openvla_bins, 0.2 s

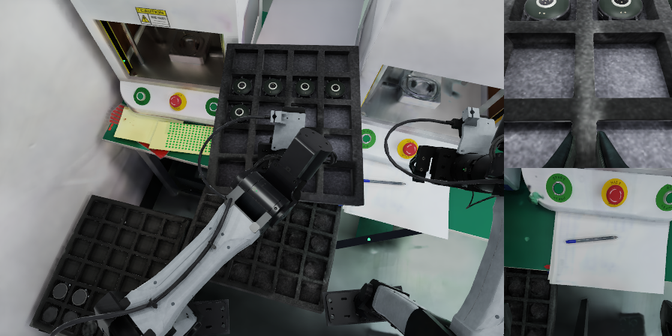R 376 -1 591, 8 -7 99, 99 15 -7, 98. L 72 -59 628, 12 -53 84, 99 6 -10, 14. Camera 864, -2 -39 -92

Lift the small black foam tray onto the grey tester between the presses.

128 128 128 128 128 128 255 130 130 131 125 124 132 0
